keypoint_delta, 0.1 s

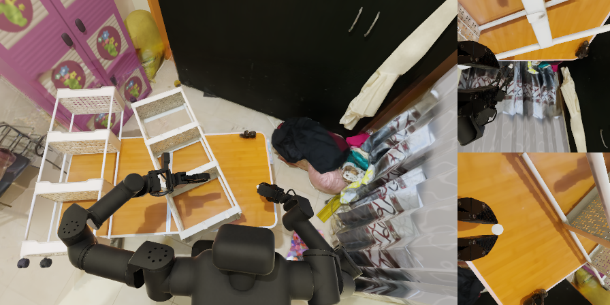R 190 1315 355, -39 80 45, 36 -32 88, 17. L -91 1119 350, 85 46 24, 47 -88 1, 28. Camera 1427, 1 92 39, 100 -1 0

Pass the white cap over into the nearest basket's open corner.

R491486494490484522483482510 L537508488492505517498498506
